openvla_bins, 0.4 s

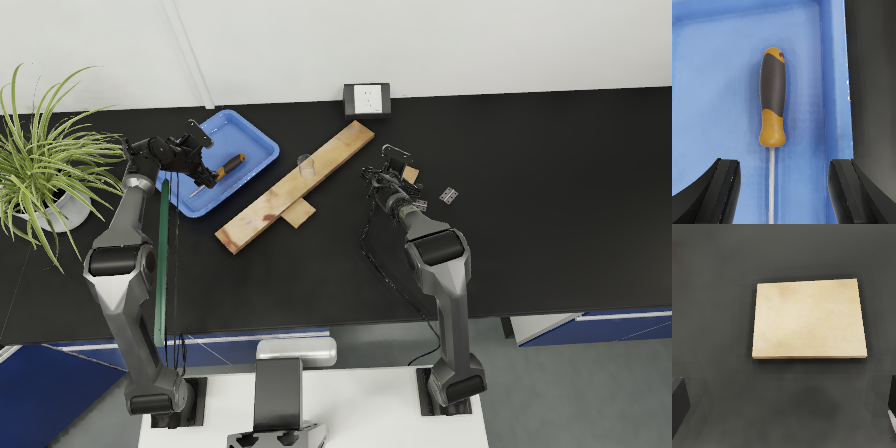R 157 -118 1107, 24 -21 95, 92 37 -15, 96. L -337 -149 1029, 21 -3 98, 70 70 -13, 46. Camera 968, 0 -47 -88

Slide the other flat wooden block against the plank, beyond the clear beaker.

130 127 128 130 128 130 255 128 128 128 128 128 128 122
